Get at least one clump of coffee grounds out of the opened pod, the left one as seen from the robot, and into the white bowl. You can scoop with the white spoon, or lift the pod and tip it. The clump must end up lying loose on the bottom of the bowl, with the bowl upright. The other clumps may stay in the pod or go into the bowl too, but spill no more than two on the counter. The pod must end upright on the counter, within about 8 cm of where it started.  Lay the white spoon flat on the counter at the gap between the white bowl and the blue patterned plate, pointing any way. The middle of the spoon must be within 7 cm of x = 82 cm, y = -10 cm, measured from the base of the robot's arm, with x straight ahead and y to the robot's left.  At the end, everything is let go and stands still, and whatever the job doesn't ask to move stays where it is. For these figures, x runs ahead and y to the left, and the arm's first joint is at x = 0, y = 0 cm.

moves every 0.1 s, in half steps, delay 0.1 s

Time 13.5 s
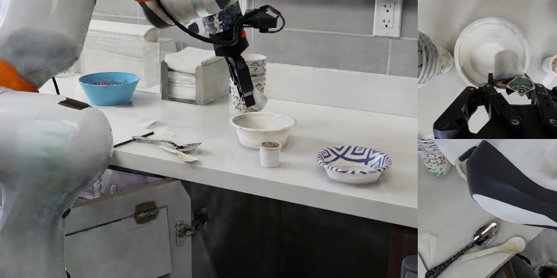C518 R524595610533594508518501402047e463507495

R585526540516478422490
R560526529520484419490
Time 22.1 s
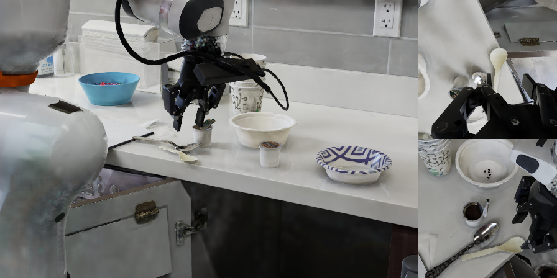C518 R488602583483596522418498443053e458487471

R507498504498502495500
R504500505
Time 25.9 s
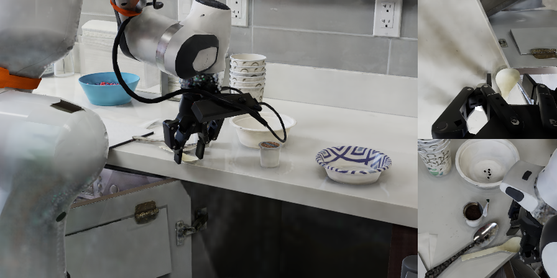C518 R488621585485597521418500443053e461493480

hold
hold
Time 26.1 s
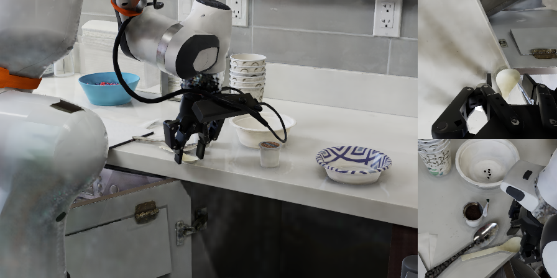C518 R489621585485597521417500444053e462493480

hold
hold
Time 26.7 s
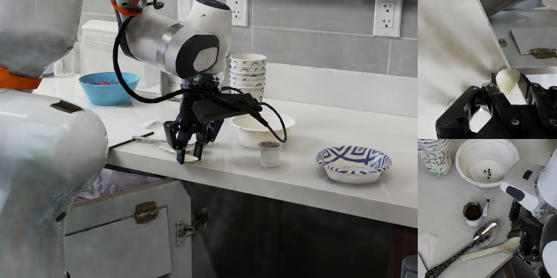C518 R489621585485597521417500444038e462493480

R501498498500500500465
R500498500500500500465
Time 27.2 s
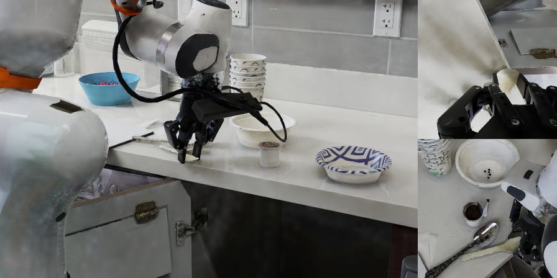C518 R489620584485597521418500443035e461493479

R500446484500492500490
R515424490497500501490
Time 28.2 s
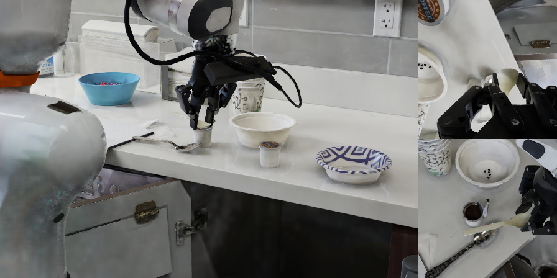C518 R495601584486596525416501446035e459487471

R510504503493504501490
R510504503493504501490
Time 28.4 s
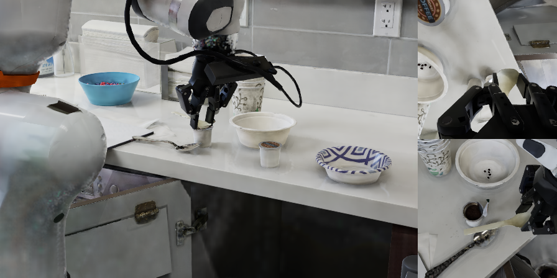C518 R495601584486596525416501446035e459487471

R510504503493504501490
R510504506494502499490
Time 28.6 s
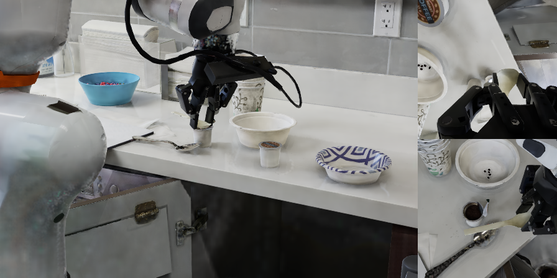C518 R495601584485596524415500447035e459487471

R508506507
R503506506
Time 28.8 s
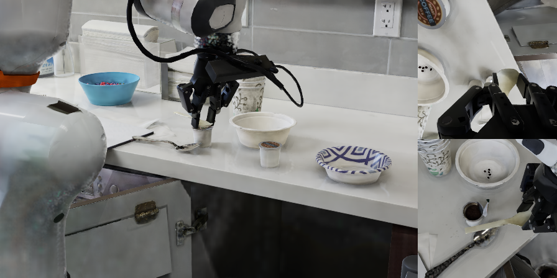C518 R496601584486596523415500447035e460488471

R500506504
R498502503
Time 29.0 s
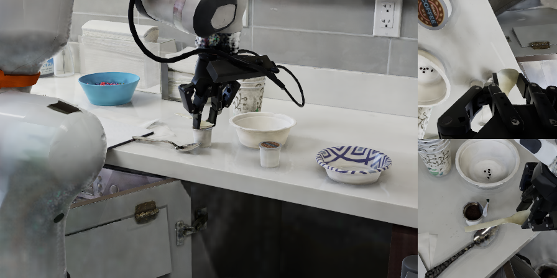C518 R497601584486597522415499447035e460488472

hold
hold
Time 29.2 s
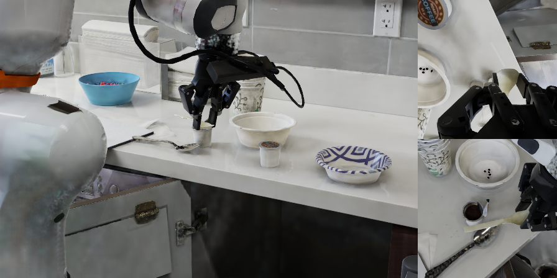C518 R497602585486597522415499447035e460489473

hold
hold
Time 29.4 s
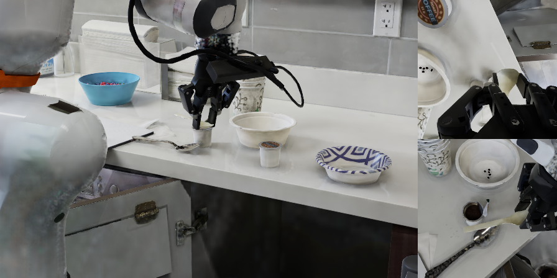C518 R497602585486597522415500447035e460489473

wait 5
R512496495
R525492496
R559484496
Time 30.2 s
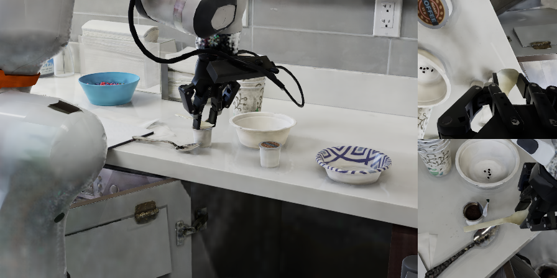C518 R497601585486597522415500447035e460489473

R587478500
R620474507500502500490
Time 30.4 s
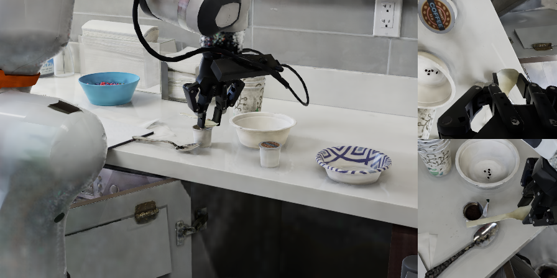C518 R501600584487597521414500448035e461489473

R640478516502504501490
R648486525502514501490
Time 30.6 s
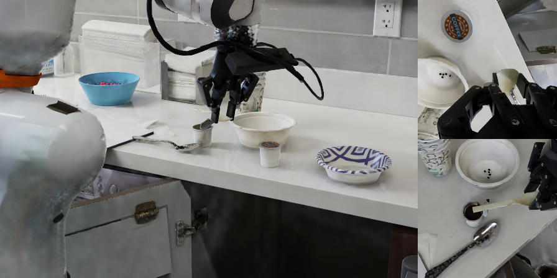C518 R509597584487597522413500450035e463489473

R649494533502522501490
R648502539502532501490
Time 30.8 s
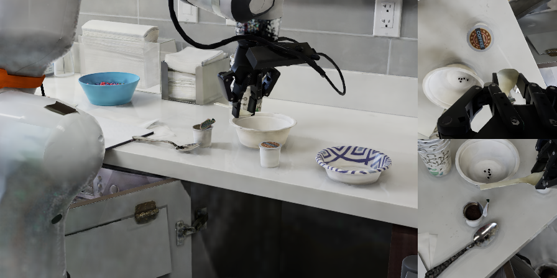C518 R520594584489597522411500454035e466491474

R645508544501542503490
R643518548501548503490
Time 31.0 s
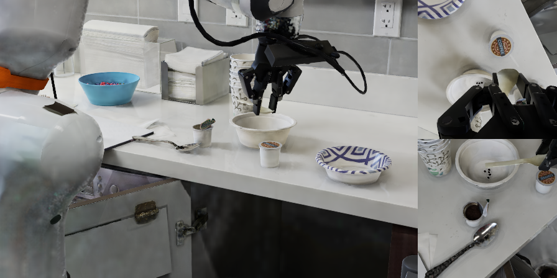C518 R531593585491597524408501462035e470495477

R643526548501552503490
R638550547501546503490
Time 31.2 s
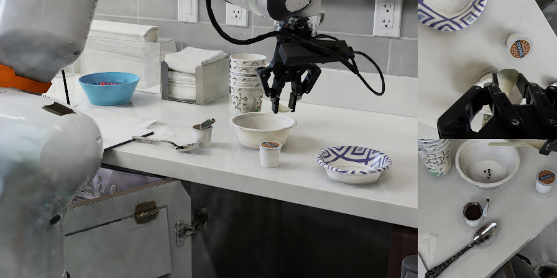C518 R541594587494597525403501474035e474499480

R634570547501538503490
R607598541501524503490
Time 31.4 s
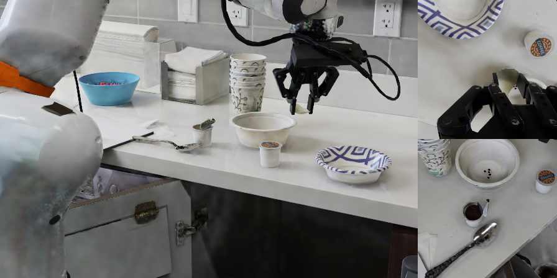C518 R551596589497597525401501486035e478504484

R585618536501512503490
R557614529
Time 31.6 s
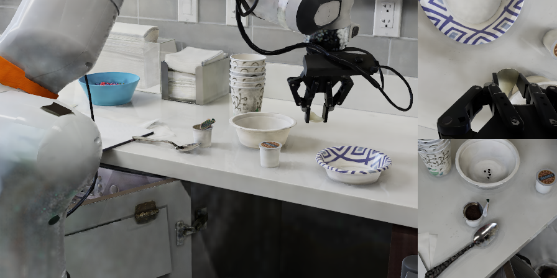C518 R558602591498597525400500492035e482511487

R538598526
R525572525
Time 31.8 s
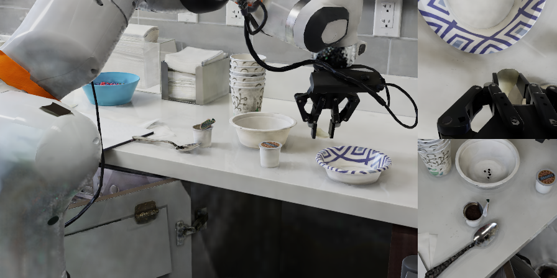C518 R561611591498597523400499493035e485517490

R520550522507502499490
R514534519507502499490
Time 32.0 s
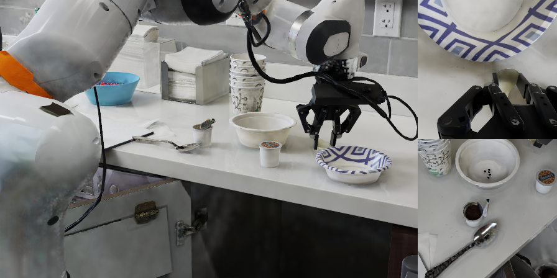C518 R562616592498597522400499493035e486520492

R511526517507502499490
R509520517507502499490
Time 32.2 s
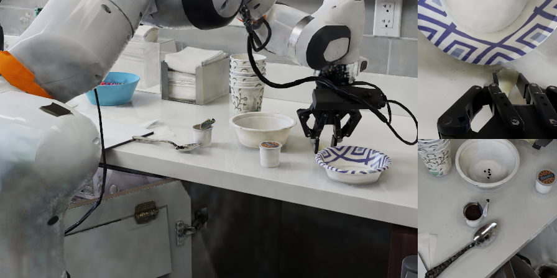C518 R563618592498597522400499493035e487522492

R510516515507502499490
R509512517507500499490
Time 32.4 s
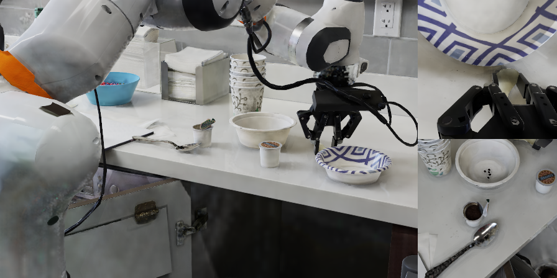C518 R563619593498597522400500493035e487522492

R507512516507500499490
R508512514507500499490
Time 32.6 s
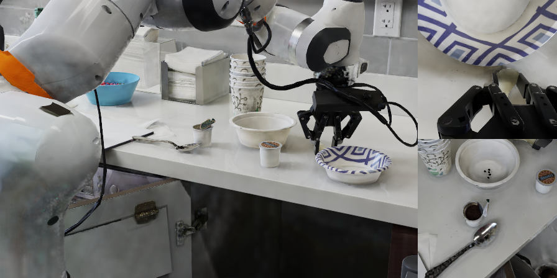C518 R563619593498597523400500493035e487522492

R508512511506500501490
R506508506504500500519
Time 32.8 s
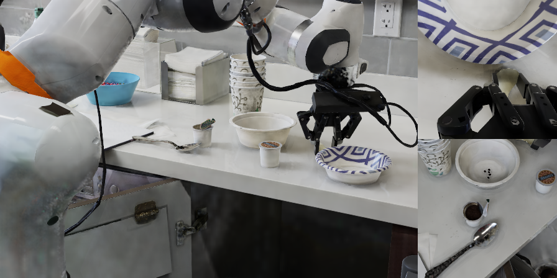C518 R563620594499597524400500494035e487523493

R505504503503500502519
R502502501502500501519
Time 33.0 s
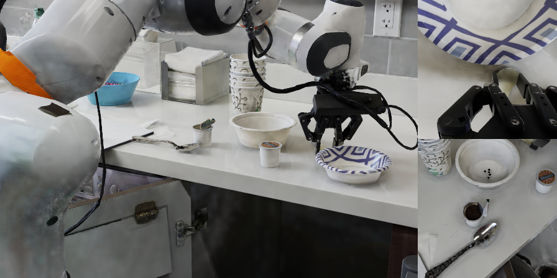C518 R564620594499597525400500494038e488524492

R499498502502498501512
R496498503
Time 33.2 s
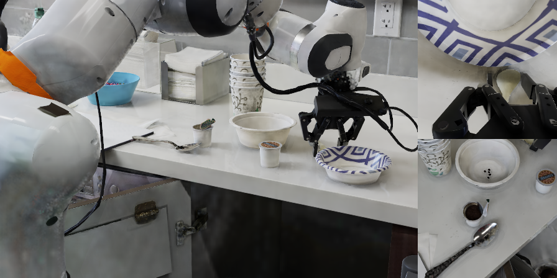C518 R565621594499597525400500494052e488524492

R496496503
hold
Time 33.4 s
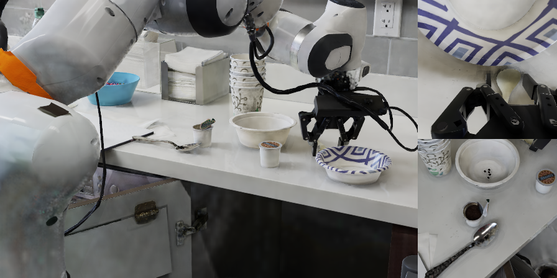C518 R564621594499597525400500494054e488524492

hold
hold
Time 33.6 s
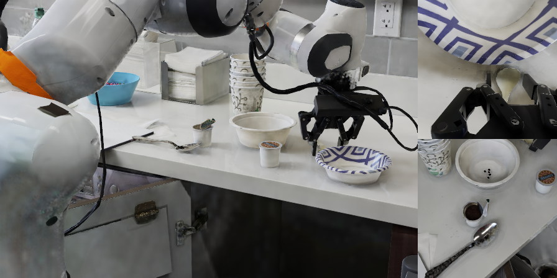C518 R564621595498597526400500494054e488524492

hold
R498486495
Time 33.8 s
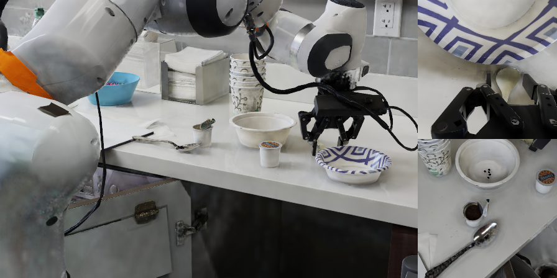C518 R564621595498597526400500493054e488524492

R500474491
R500440488
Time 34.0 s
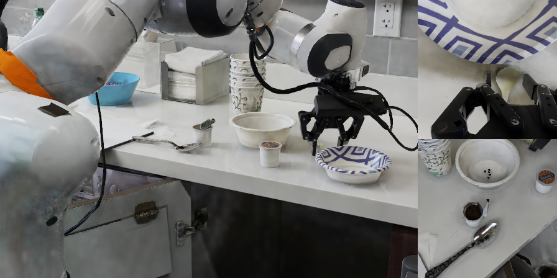C518 R564620595498597526400500493054e488524492

R497408485
R492390486
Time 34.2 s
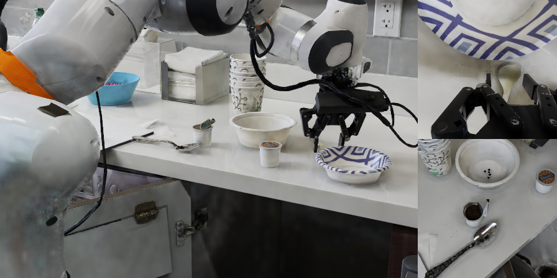C518 R565617595499596527400501494054e488523492

R489384487
R488408489494502503500
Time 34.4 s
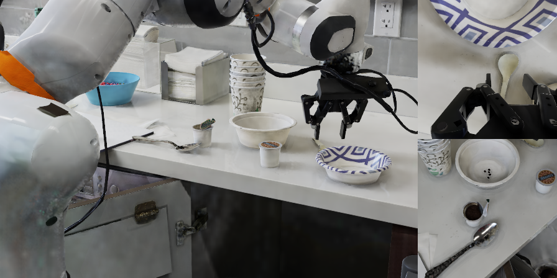C518 R566609596499596528400501493054e487520490

R490436490494502503500
R492470489492504502500
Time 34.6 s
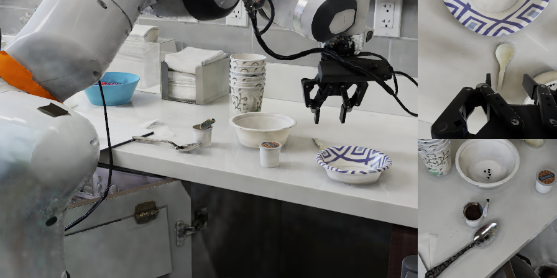C518 R565601596498596529400501492054e487518489

R494490485492504502500
R496500486492506502500
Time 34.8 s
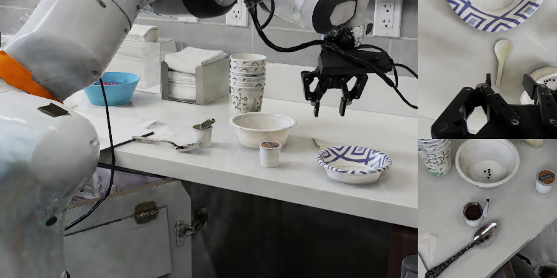C518 R565598596498596529400501491054e486517489

R497502485493506501500
R497500485493506501500
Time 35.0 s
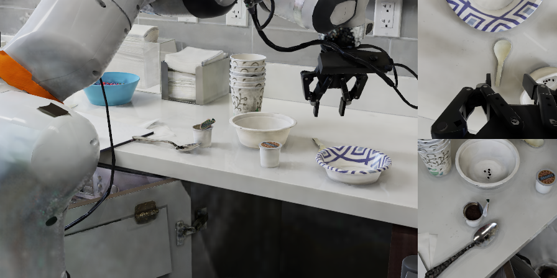C518 R564598596498596529400500491054e486517489

R496500486493506501500
R498500487493504501500
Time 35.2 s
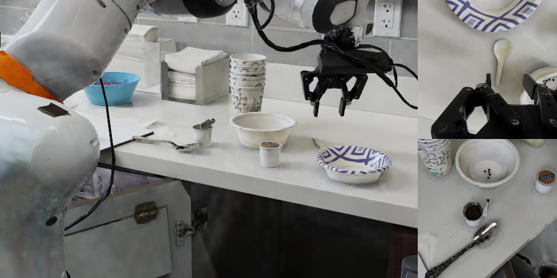C518 R564599596498596528400500492054e486517489

R500498488494502499500
R499496493
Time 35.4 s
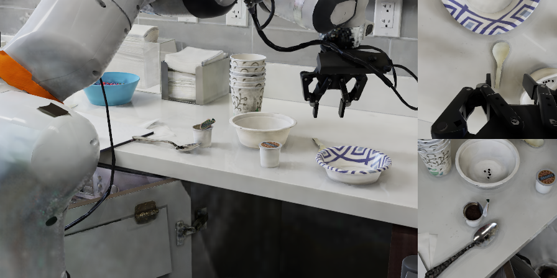C518 R564599595497596527400499493054e486517489

R500496496
hold
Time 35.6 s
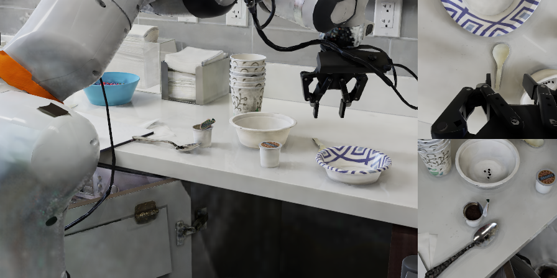C518 R564599595498597526400499494054e486517489

hold
hold
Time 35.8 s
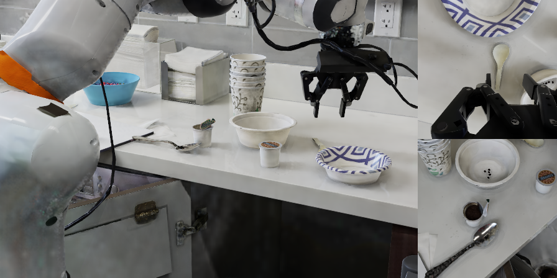C518 R564598594498597526400500494054e486517489

hold
hold
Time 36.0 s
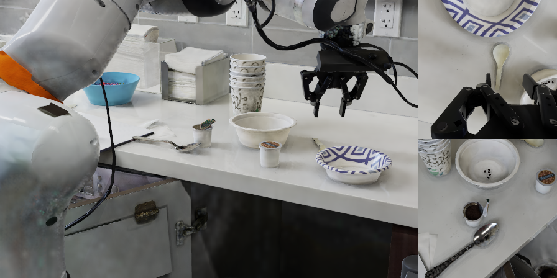C518 R564598594498597526400500494054e486517489

hold
hold
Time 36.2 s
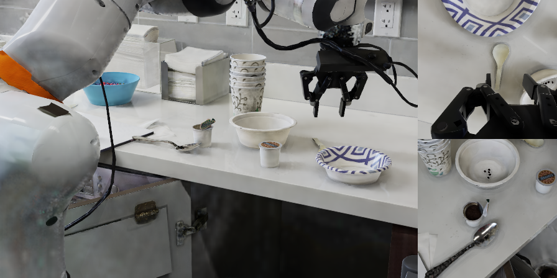C518 R564598594498597525400500493054e486517489

hold
hold
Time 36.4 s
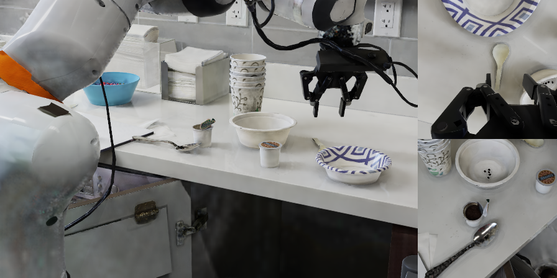C518 R564598594498597525400500493054e486517489

hold
hold
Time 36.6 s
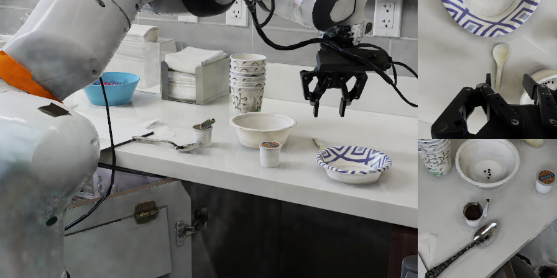C518 R564598594498597525400500493054e486517489

hold
hold
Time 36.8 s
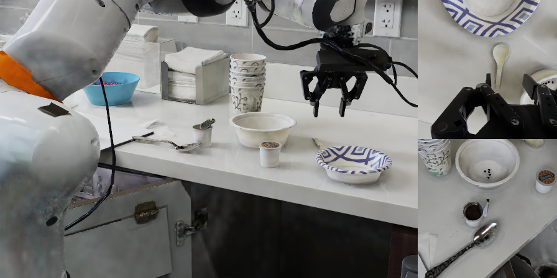C518 R564598594498597525400500494054e486517489

hold
hold
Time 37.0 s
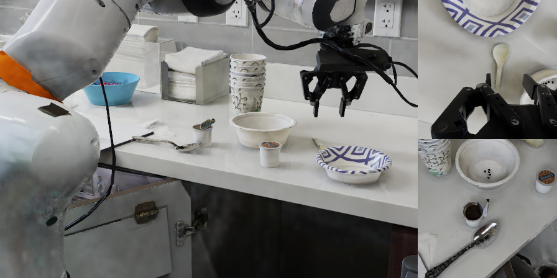C518 R564598594498597525400500494054e486517489

hold
hold
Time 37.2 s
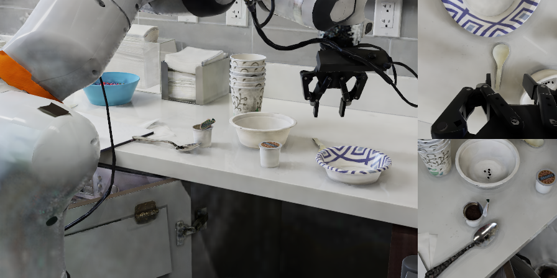C518 R564598594498597525400500494054e486517489

done
